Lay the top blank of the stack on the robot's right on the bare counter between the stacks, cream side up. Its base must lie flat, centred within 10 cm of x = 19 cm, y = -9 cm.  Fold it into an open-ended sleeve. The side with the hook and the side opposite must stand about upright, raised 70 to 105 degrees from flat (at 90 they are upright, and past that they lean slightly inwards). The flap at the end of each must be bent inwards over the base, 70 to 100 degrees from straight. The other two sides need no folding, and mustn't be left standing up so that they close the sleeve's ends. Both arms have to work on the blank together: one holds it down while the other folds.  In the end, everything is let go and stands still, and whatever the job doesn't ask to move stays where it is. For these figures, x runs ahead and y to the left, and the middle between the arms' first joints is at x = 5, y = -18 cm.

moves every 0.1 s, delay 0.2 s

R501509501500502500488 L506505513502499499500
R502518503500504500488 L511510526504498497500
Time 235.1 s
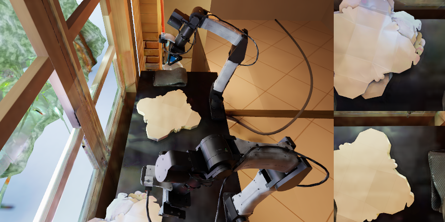C547 R505657490452588501502500600099 L499657314451587503502498600098

R502525505500506500494 L516513537506496497500
R500512505501505503500 L514504527504494500500
R498508506502506505488 L515502524505492501494
R497510508502507506488 L515503526505491501494
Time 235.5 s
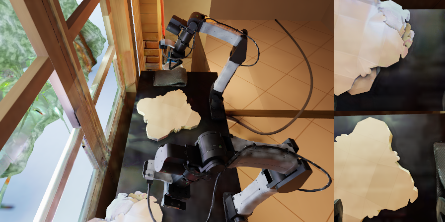C547 R507666490457590500504502600088 L502662323456590508504493600098

R499517508502508505493 L517508532506491499500
R498511508502507505500 L513505525505492500500
R497510510503508505488 L511504522505490500500
R497511511503508505488 L512505525506490500500
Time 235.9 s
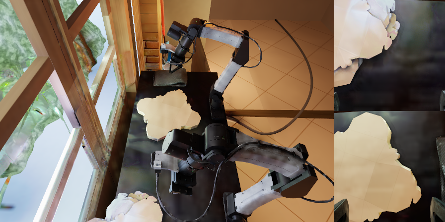C547 R508673490458591501508503600076 L508666336460591511501488599093

R499517511503509504493 L515508532506491499500
R498511510503508504500 L512505524505491500500
R497511511503508505488 L510504522506490501493
R497512511503509506488 L511505525506489501493
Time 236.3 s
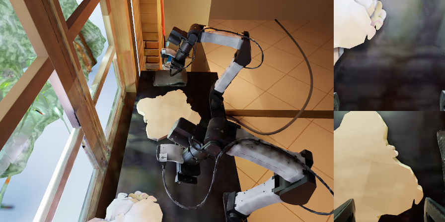C547 R508679491458591503513503599065 L512669344463592514498485599093

R499517511503509505493 L514508531507490500500
R498511511503508504500 L510504524506491500500
R496510512503508505488 L508504522506489500500
R496512512503509505488 L509506526506489500500
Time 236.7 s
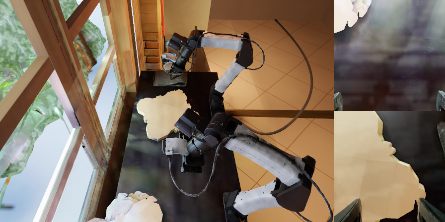C547 R509687492459591505518503598053 L518673356466593517493480598087

R499519512503510504493 L512511533506491499500
R499512511503508504500 L508509525505491499500
R497510512503508505488 L505509525505490499493
R496511512504509505488 L506510528506490499493
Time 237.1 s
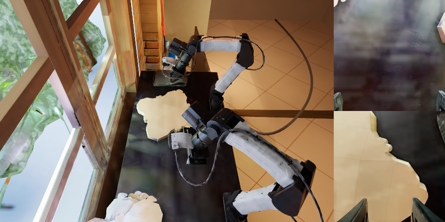C547 R510694493460592507523502597041 L522676364467592520489475596087

R498517512503509505494 L510513535506491498500
R498512511503508504500 L507510527505492499500
R497511511503508505488 L506509527505491499500
R496511512504509505488 L507510530506491499500
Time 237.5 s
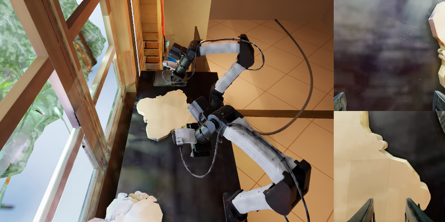C547 R511701494461592509528502596030 L526680374470592523484471594080

R498518513503509504493 L510513536506491498500
R498512512503508504500 L506511528505492498500
R495503511503506505500 L505510528505491498493
R494496509504505505500 L507510531506492499493
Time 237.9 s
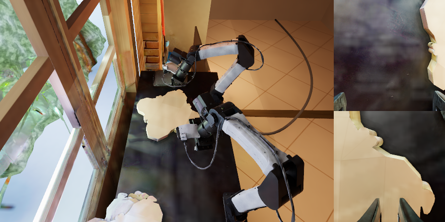C547 R512708496462592511533502594018 L531684385472592527478467592080

R495495508504504504500 L512513537507492498500
R497496507503504503500 L508511529505493499500
R498497506503503502500 L506510529505492499500
R498497505502503502500 L507510532506492499500
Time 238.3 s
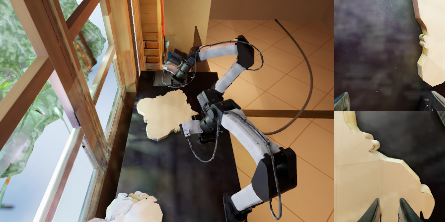C547 R511708497460591513535502594018 L535688395474592531473463589074

R499498504 L511513538507493498500
R500498502 L507508530506494499500
L506507531506493499494
L507507534507493499494
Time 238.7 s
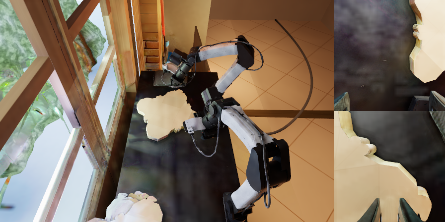C547 R510708498459590516538501593018 L540693405476591534468460586074

L511510542508493498500
L507504535507494499500
L505501537508494500500
L505500540508494500500
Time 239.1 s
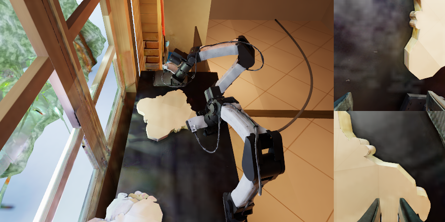C547 R510707498459590516538500593018 L544699414479591535463459584068

L508504546508494500500
L506503537506495500500
L504505536506495501500
L503504538506496502500
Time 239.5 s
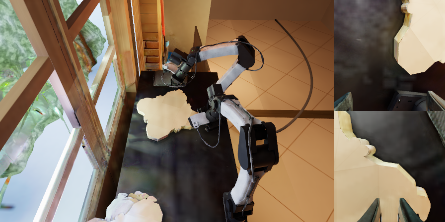C547 R510707498459590516538500593018 L547702423479590538460457581068

L505507543505496502500
L504506537504497502500
L503505531503497502500
L500502527503497502500
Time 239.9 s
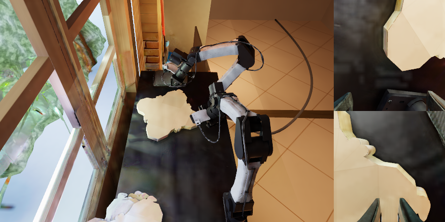C547 R510707498459590516538500593018 L550707433480589540458455579068

L500502526503498503500
L501503523502498503500
L500503519502498503500
L500501517502498503500
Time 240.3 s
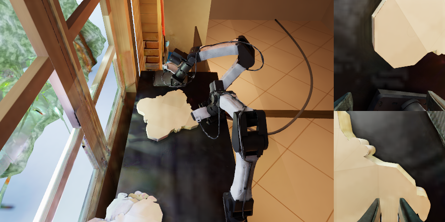C547 R510707498459590516538500593018 L551710440479589541457454578068

L499499515502498502500
L499499515502498502500
L499499515501498502500
L499501514501499503500
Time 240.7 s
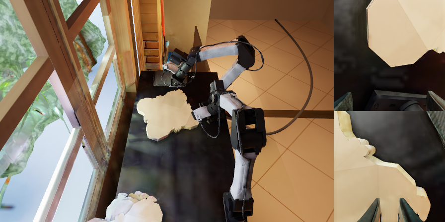C547 R510707498459590516538500593018 L552712443479589541457454578068

L499500512
L499500507
L498498507
L498497507
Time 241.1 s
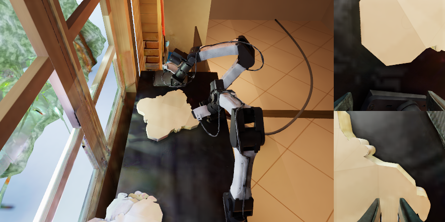C547 R510707498459590516538500593018 L552713446479589542457454577068

L498497506
L498497506
L498497505
L498499503
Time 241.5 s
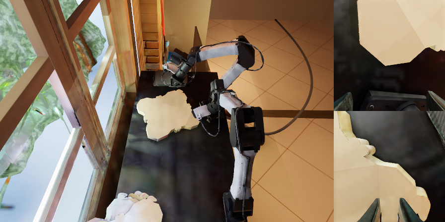C547 R510707498459590516538500593018 L552712447478588542458452577068

hold
hold
hold
hold
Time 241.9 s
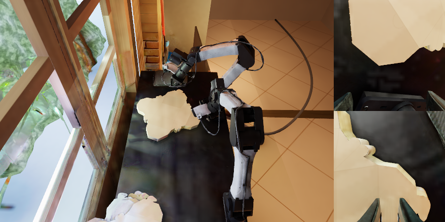C547 R510707498459590516538500593018 L552712448476587543458451576068

hold
L499503497
L498505496
L496507495501500500500
L495510493
L495511491
L495508492502501501500
L494504494503501501500
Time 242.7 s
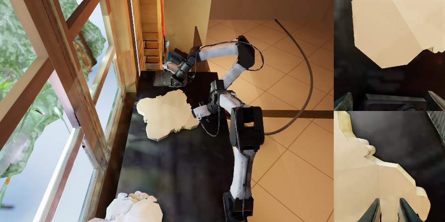C547 R510707498459590516538500593018 L552714447476588542458452577068

L493502494504501501500
L491498494504501501500
L490496494505502501500
L489494494505502502500
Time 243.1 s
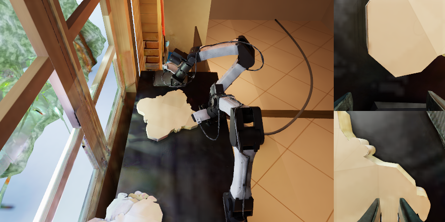C547 R510707498459590516538500593018 L552719445476588541458452577068

L490492494506502502500
L491489495506502502500
L491488496507503502500
L491487497507503502500
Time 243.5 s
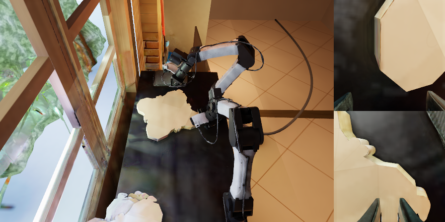C547 R510707498459590516538500593018 L550724443476588541458452577068

L491489497507502502500
L492490499508502502500
L493490500509502503500
L492490500509502503500
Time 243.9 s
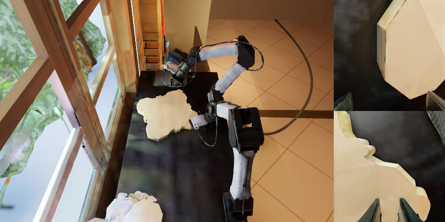C547 R510707498459590516538500593018 L549725443475587543458450576068

L491489502510502504500
L491486502509502504500
L490486502508501503500
L490487502507501503500
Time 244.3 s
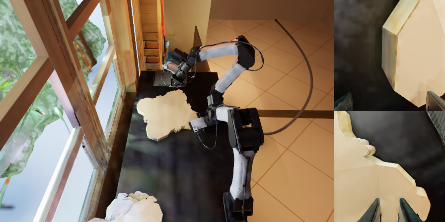C547 R510707498459590516538500593018 L548729442474584547460446574068

L490489501506501503500
L491492499504501503500
L492494498503501502500
L493496497503501502500
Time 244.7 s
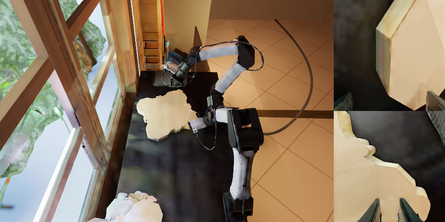C547 R510707498459590516538500593018 L548728444473582550460443572068

L493499496502501502500
L494501496
L494502496
L494504496
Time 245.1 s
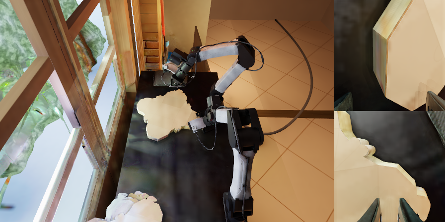C547 R510707498459590516538500593018 L547728444473582551460442571068

L494507494
L494509494
L494511494
L494512494
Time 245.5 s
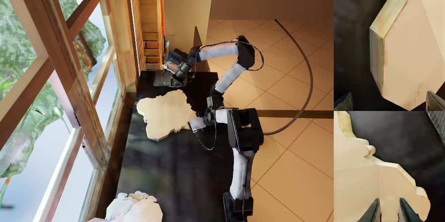C547 R510707498459590516538500593018 L547728445473581552460441570068

L494513493
L494514492
L494513493
L494513493
